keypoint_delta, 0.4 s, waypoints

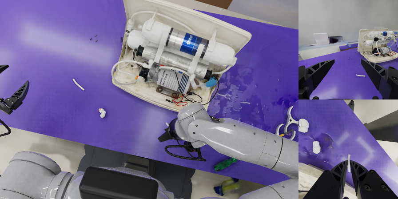R 78 888 45, -19 98 -1, -86 -17 -48, 7. L -404 719 195, 57 28 77, 80 3 -60, 90. Camera 945, 0 99 17, 100 0 0

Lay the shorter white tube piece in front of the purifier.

R436499493501499508529505498
